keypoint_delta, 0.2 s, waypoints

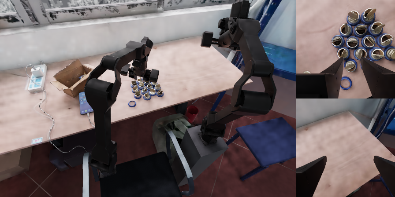R 334 388 653, 11 66 74, 99 2 -17, 86. L -46 554 591, -5 94 33, 98 12 -19, 30. Camera 658, 0 77 64, 100 0 0

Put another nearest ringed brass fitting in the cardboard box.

R500500500496499501505499499 L588524483514502481536502512
